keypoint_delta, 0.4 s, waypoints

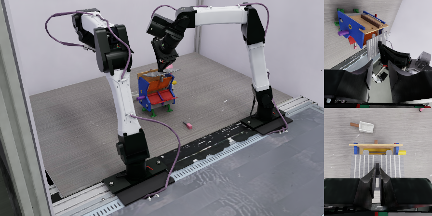R -3 539 1253, -36 73 58, 85 0 53, 8. L -127 488 1234, 63 60 49, 34 -78 52, 35. Camera 745, 0 50 86, 100 0 0

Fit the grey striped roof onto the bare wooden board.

R500501500506501503493501495 L500500500501496503498504499
